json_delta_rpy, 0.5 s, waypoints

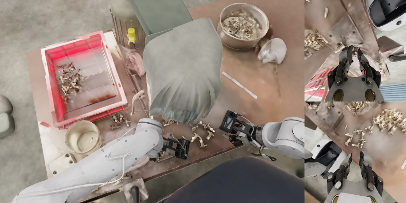R 262 -304 127, 46 33 -82, 57 -82 -1, 23. L 324 -43 74, -6 -15 -99, -77 64 -5, 11. Camera 203 42 937, 34 -17 -92, -45 -89 0

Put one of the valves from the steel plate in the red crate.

{"right": {"grip": 0.18}, "left": {"position": {"x": 70.5, "y": 87.9, "z": 108.0}, "rotation": {"roll": -15.1, "pitch": -2.4, "yaw": 28.3}, "grip": 0.00}}
